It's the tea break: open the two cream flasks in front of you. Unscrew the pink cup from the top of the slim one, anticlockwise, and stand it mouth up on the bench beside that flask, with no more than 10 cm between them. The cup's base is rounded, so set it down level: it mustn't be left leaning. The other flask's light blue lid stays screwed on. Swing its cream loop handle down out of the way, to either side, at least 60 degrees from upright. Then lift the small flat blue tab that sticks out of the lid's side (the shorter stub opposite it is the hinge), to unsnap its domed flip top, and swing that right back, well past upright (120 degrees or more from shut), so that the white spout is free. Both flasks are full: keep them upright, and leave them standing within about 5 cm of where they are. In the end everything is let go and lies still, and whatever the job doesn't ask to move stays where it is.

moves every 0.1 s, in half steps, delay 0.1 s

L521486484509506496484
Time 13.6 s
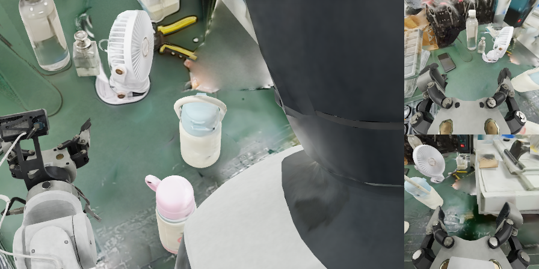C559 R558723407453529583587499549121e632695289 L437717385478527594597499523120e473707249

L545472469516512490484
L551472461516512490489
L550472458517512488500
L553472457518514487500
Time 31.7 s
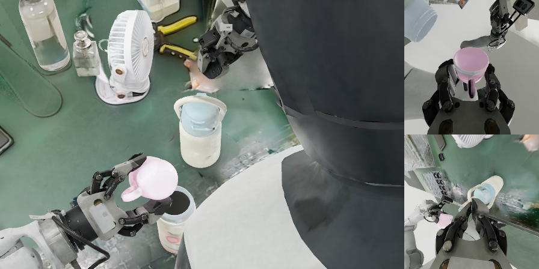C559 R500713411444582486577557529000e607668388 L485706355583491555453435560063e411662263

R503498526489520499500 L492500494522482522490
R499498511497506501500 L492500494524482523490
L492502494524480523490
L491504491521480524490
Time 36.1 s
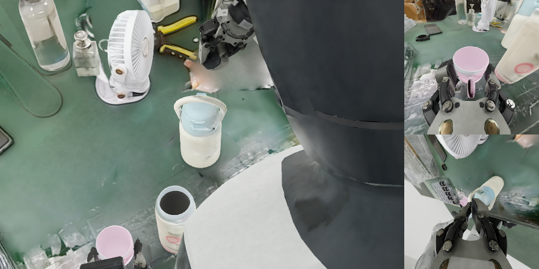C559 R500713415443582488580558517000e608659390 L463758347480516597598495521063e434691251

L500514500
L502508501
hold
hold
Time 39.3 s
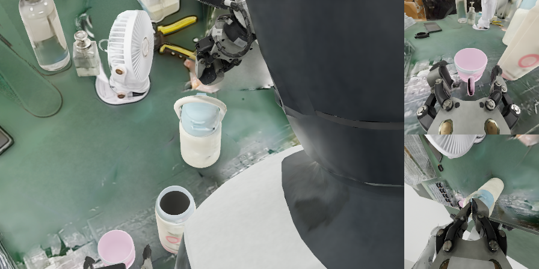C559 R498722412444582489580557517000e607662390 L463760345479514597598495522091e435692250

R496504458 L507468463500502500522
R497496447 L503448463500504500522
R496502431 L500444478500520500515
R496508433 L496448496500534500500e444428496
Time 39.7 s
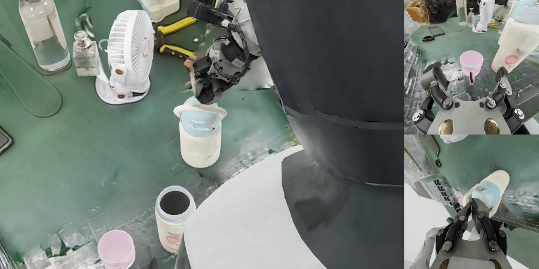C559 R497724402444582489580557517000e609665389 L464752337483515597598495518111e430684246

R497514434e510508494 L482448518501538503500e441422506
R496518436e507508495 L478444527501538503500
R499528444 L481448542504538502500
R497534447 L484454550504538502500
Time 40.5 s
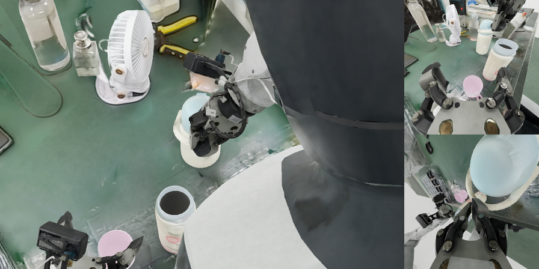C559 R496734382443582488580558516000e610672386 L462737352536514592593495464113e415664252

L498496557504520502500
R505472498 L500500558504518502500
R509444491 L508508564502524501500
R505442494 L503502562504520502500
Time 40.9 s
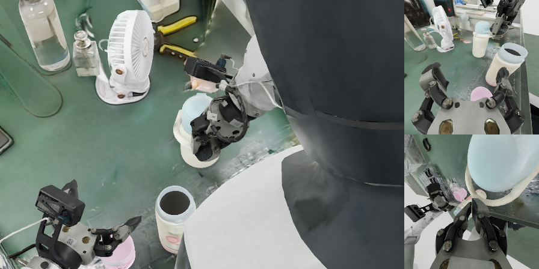C559 R497732381444582488581557516000e610669387 L463737363552514585586496448113e415669258

R501448521500500509540e519460507 L502504550504516502500
R501448543498500517540e526454506 L509508545502516501500
R504446563500502518536 L510508547502518501500
R505466543499502511516 L505506534502512501500
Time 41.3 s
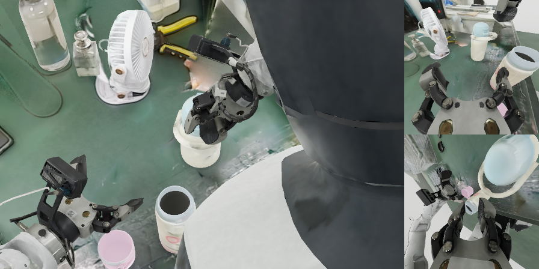C559 R497721385438577486575564516034e614663388 L465738373563513577578497437113e417676266

R502466546498502513505 L508508533502510501500
R498458553497500519500 L519512534500514500500
R502452568496502521500 L521512542501516498500
R503468548498502513500 L512506530503510499500e518526531
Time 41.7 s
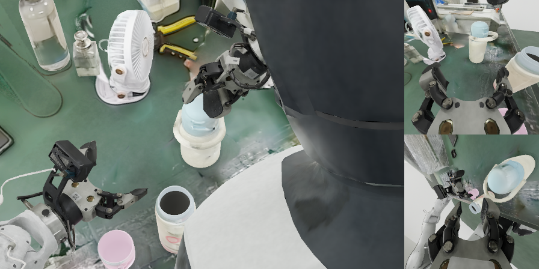C559 R497713394429569484568572514045e618660387 L468740379570513570571497430113e419681274

R503494553499502515500 L518512527502508501500e520526528
R500510563496500522500 L526518529500510500500
R506522577494502521500 L535520533500514500500
R503516548496502512500 L520510523500508500500
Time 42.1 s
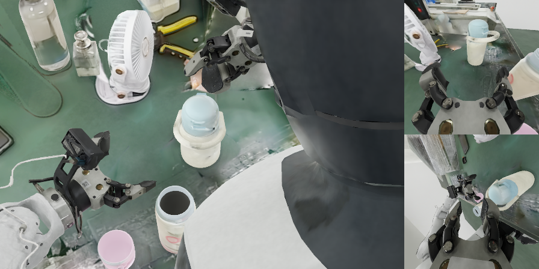C559 R497710404421560483558580513045e619661386 L472743384574513566566498425113e422685280

R502530537497502510500 L521510517501508498500
R498542539496500516500 L526516515500510500500
R504558549495502515500e473548496 L533518519500510500500
R503546535496500509500e478540496 L523512516500508500500
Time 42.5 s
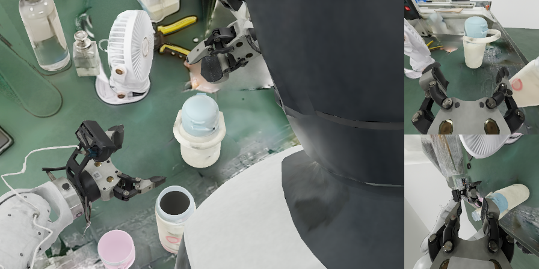C559 R498717415415549482548587511045e616666386 L478746389579512560560498420113e426689288

R500538527496502507500 L519512512500506500500
R498530526498500508500 L515510510500506500500
R502532523498500508500 L516508508
R499524520499502506500 L512506508501504498500
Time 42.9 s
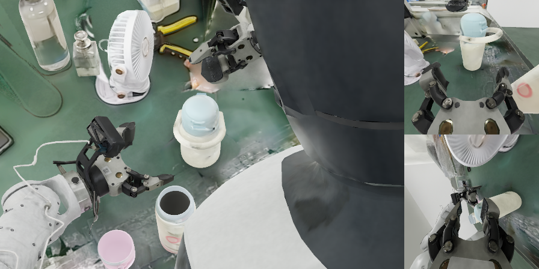C559 R498724420412543481542590509045e612672385 L482748391582512556557498418113e430690293

R499520515497502505500 L511506505
R498514513 L508506506500504500500
R499514511498500504500 L507504504e501494516
R498510508 L506502505
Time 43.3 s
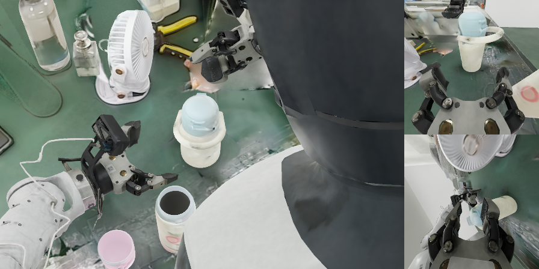C559 R498728423410540482539592508045e609674385 L484749392583512554555498416113e431691296

R498512508498500504500 L505504503
R497510510 L504504504500502500500
R499510506 L504502504
hold
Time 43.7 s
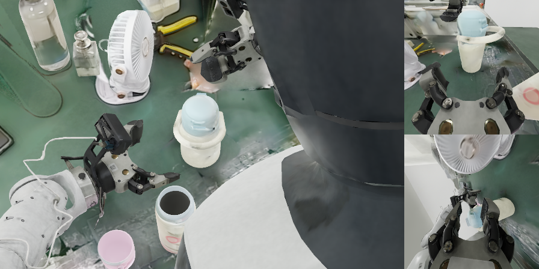C559 R498730425410538481537592508045e606676385 L485750392584512553554498416113e432691298

hold
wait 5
L526504515
L550508530
L555504532
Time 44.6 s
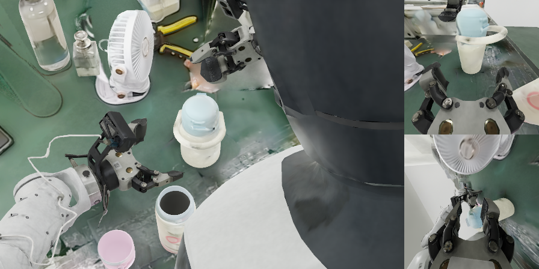C559 R498730425409538481537593507045e605676385 L489750394584512553553498415113e434691300

R494502490 L544504529
R490504484 L536504527
R490506479 L530504524
R497506487 L517502515
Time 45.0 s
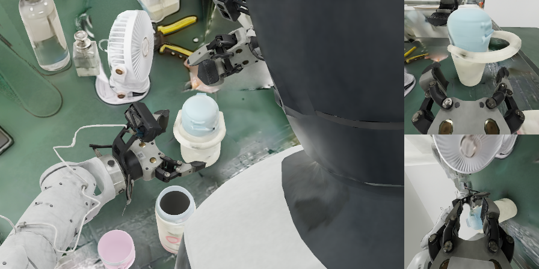C559 R496730424409537481537593507045e606676385 L498751399584512552553498415113e439694305

R499506488 L513502511
R498508490 L514502512
R496508489 L515502514
R496508489 L512502513
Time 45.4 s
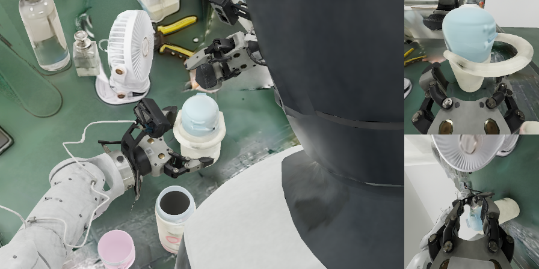C559 R495731422409537481537593507045e606677385 L501752402584512552553498415113e442694307

R496506489 L511502510
R498506490 L512502508
R498506490 L512502508
R499508493 L507502508
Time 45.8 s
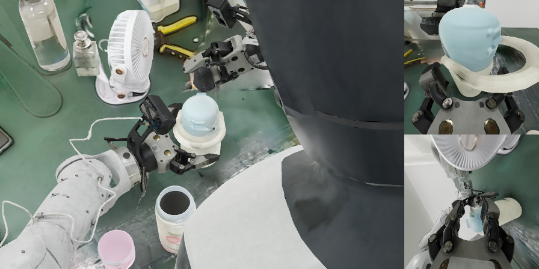C559 R494731420409537481537593507045e606677384 L504752403584512553553498415113e444695309

R501506494 L502502505502500501460
R502504496 L499500502502500501460
R503504499 L499500502500500500460
R503504499 L499500502500500500460
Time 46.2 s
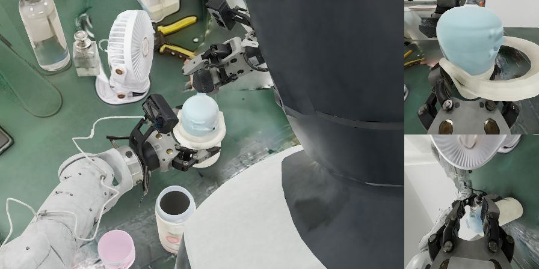C559 R494731419409537481537593507045e607677384 L504752404584511552553498415086e445695310

R503504499 L499500502500500500460
L500500500500498500460
hold
hold
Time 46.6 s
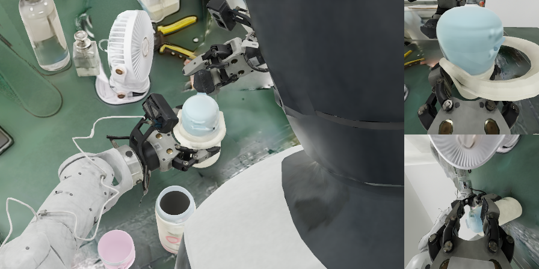C559 R494732419409538481537593507045e607677384 L505752404584512552553498415086e445695310

hold
hold
R499500497
R500500496
R499500493
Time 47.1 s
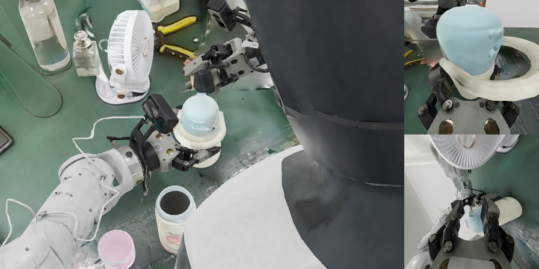C559 R494732419409538481537593507045e607677384 L504752404584511553553498415086e445695309

R499502493
R500502491
R500502491
R500502491
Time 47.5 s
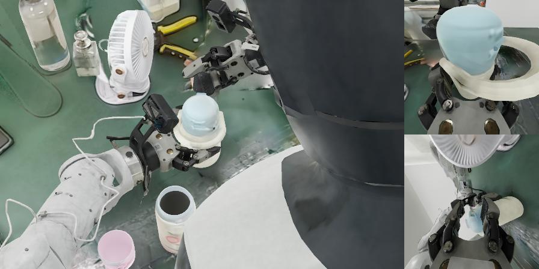C559 R494732418409538481537593508045e608677384 L505752404584511553553498416086e445695309

R500502491
R500502491
R500500491
R499500488
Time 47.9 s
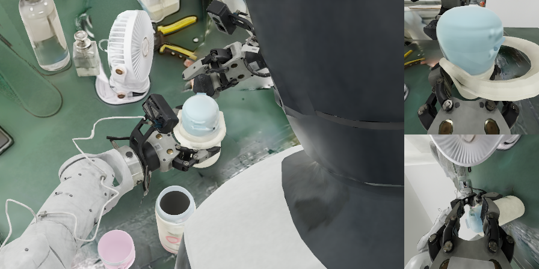C559 R494732417409538482537593508045e608677384 L505752404584511553553498416086e445695309

R500500500
R500500500500500500500
hold
hold
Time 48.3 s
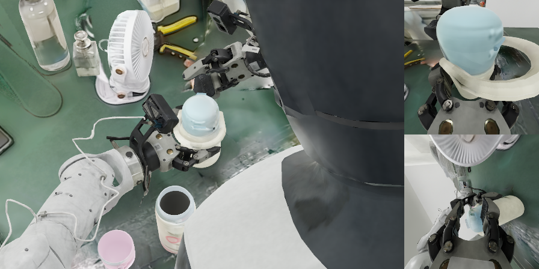C559 R495732417409538482537592508045e609677384 L505752404584511553554498416086e445695309

R500494500
R501486503
R499478502
R498472504
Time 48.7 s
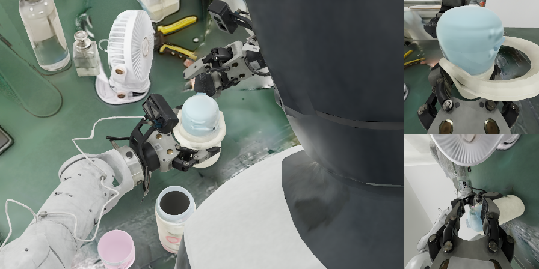C559 R495731417410539482538592508045e610676384 L505752404584511553554498416086e445695309

R496470503
R496464503
R496472504
R496484504
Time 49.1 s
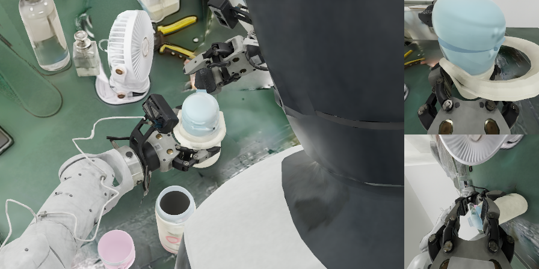C559 R495727417410539482538592508045e611675384 L505752404584511553554498416086e445695309

R499496502
R499496502
R499496502
R499496502
R499496502
hold
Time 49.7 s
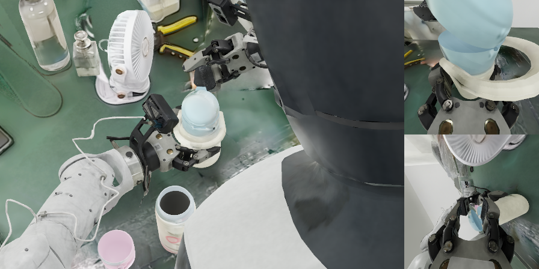C559 R495726417409538482538592508045e611675384 L505752404584511553554498416086e445695309

hold
hold
L500500500500500500530
L500500500500500500530
L500500500500500500526
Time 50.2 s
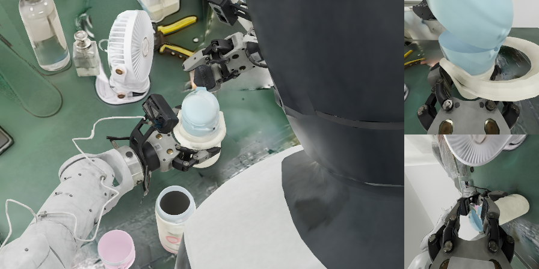C559 R495726417409538482537592508045e611675384 L504752404584511553554498416098e445695309

L500502500499502502508
hold
hold
hold
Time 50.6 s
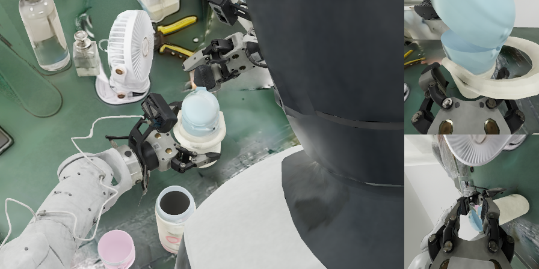C559 R495726417409538482537592508045e611674384 L504752404584512553553498415115e444695309

hold
R497484483 L477494484
R495468466499498502500 L451488469
R496468467 L448492470
R496470467 L453490470
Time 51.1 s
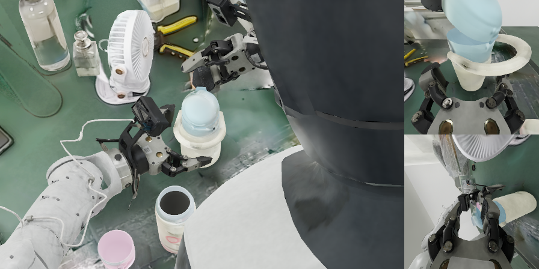C559 R494722413409537482537593507045e614673384 L499751401584513552553499415115e440693306

R496468462 L448486465
R497470465 L450492470
R497478461 L451492469
R497482452 L447486462
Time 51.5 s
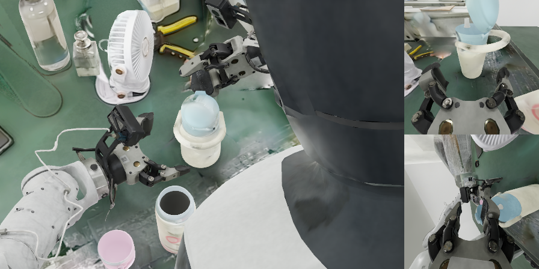C559 R493716407409537482537593508045e618672383 L489749395584512552553498415115e433691300

R497488456 L451492469
R497498456e515512487 L479496485
R497506456e513516487 L498500495
R499508453
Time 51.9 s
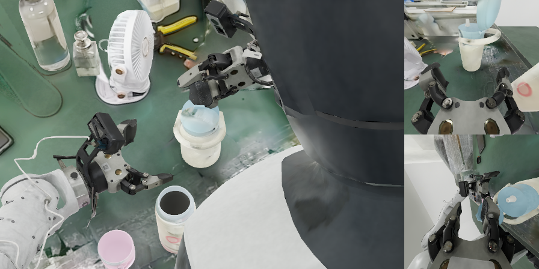C559 R493714399409537482536593508045e621672381 L482747391584512552553499415115e429689296

R500508473
R501510480
R501514480 Le495492506
R500516478 Le494490508
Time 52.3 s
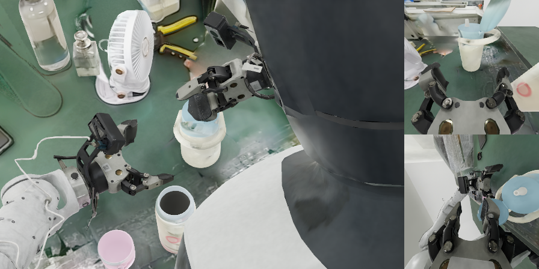C559 R492715394409537482536593508045e622674380 L483747390584512552553498415115e429689296

R501516480 L496500500
R500514482 L496498503
R500514482
R502514483
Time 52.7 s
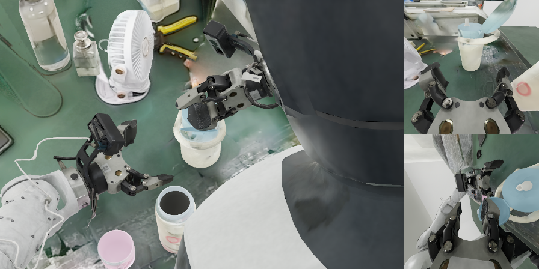C559 R492717391409537482536593508045e623674379 L482747390584512552553498415115e428688297

R501514485
R501510489
R501506494
R502506496
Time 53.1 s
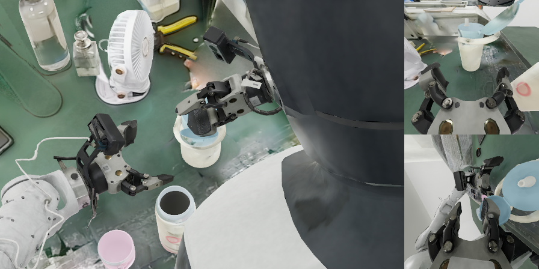C559 R492718389409537482536593508045e623675379 L483747390584512552553498415115e428688297

R502506496
R502506496
R501504498
hold
R504480515
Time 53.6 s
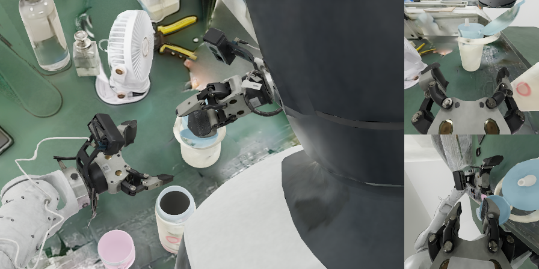C559 R492719388409537481536593508045e623675379 L482747390584512552553498415115e428688297

R505456534
R525434544502502501540
R546426537502502501540
R564428528502500501533
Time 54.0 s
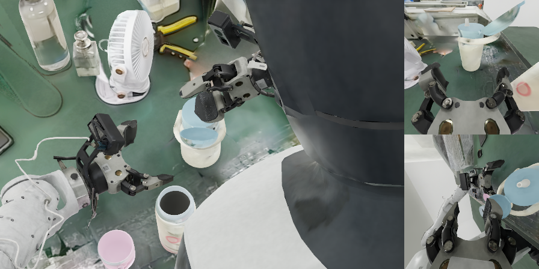C559 R496711393410538481537593507067e626671379 L482747390584512552553498415115e428688297

R569426523503500504514
R542454514e535486479
R513482506e512500490
hold
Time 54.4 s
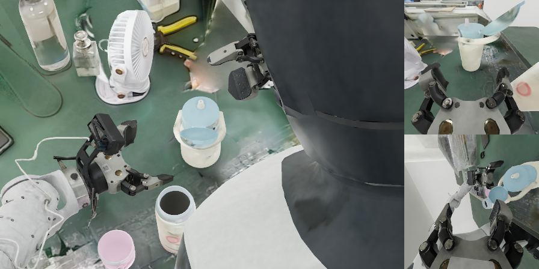C559 R506700397409537481536593508090e634666376 L482747390584512552553498415115e428688297

hold
hold
hold
hold
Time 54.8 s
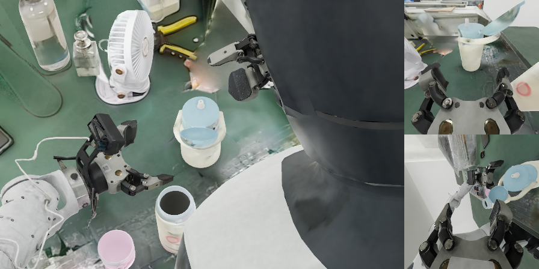C559 R506700397409537481536593508090e634666375 L482747390584512552553498415115e428688297

hold
hold
hold
hold
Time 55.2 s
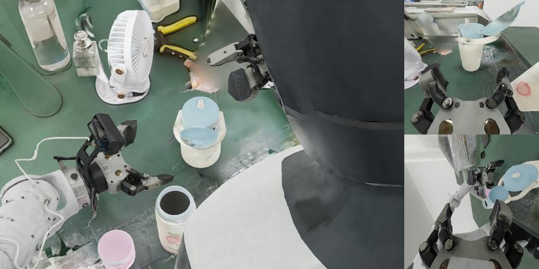C559 R506700397409537481536593508090e634666375 L482747390584512552553498415115e428688297

hold
hold
hold
hold
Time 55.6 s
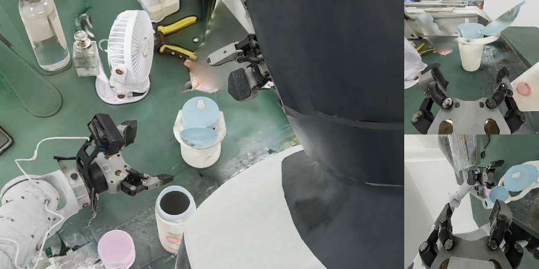C559 R506700397409537481536593508090e634666375 L482747390584512552553498415115e428688297

done
